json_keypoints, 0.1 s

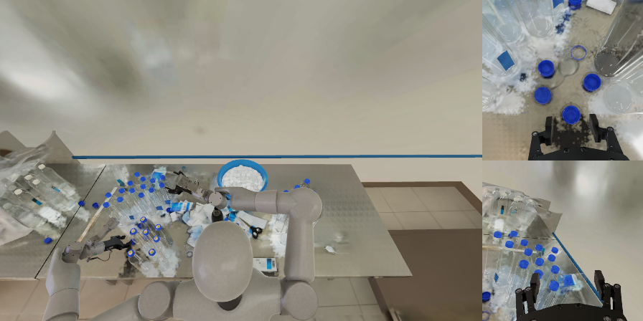R 455 274 373, 47 88 -7, 82 -41 40, 71. L 303 557 60, 53 -33 -78, -53 -85 0, 49. Camera -119 -23 1115, 69 -3 -72, -2 -100 2
{"right": {"points": [398.0, 168.7, 381.0, 417.4, 292.7, 354.7, 491.8, 255.6, 390.8]}, "left": {"points": [238.6, 597.4, 153.5, 284.2, 527.9, 60.3, 320.9, 586.7, 60.1]}}

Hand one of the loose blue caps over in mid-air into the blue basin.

{"right": {"points": [398.1, 168.5, 381.0, 417.4, 292.5, 354.7, 491.8, 255.5, 390.7]}, "left": {"points": [239.6, 595.9, 148.1, 284.6, 526.0, 54.7, 321.9, 585.8, 54.5]}}
